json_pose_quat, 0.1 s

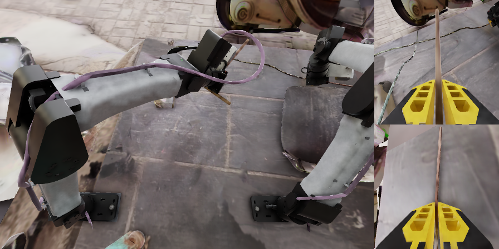R 488 -558 21, 17 -60 -78, -93 16 -32, 5. L 415 -109 128, 59 -45 -67, -60 -80 0, 11. Camera 54 -10 548, 39 1 -92, 1 -100 0
{"right": {"position": [0.488, -0.558, 0.021], "rotation": [0.124, 0.572, -0.750, 0.308], "gripper": 0.005}, "left": {"position": [0.415, -0.109, 0.128], "rotation": [0.129, 0.866, -0.291, 0.387], "gripper": 0.011}}

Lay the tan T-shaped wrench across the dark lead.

{"right": {"gripper": 0.000}, "left": {"position": [0.443, -0.130, 0.094], "rotation": [0.126, 0.869, -0.292, 0.379], "gripper": 0.000}}
